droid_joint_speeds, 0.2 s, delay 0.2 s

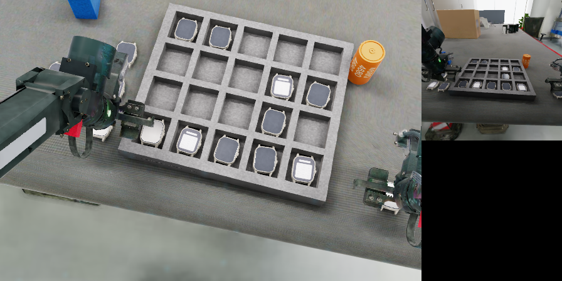R joints -1 120 77 -29 0 2, 436 -259 19, 25 -1 -97, 3 100 -1, 50. L joints -6 120 81 -31 -1 -1, 456 236 49, 31 -2 -95, 2 100 -1, 50. Camera 178 1 803, 34 8 -94, 22 -97 0

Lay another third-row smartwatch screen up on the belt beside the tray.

[0.05, -0.15, 0.32, -0.44, 0.02, 0.06, 0.42, 0.00, 0.00, 0.00, 0.00, 0.00, 0.00, 0.42]
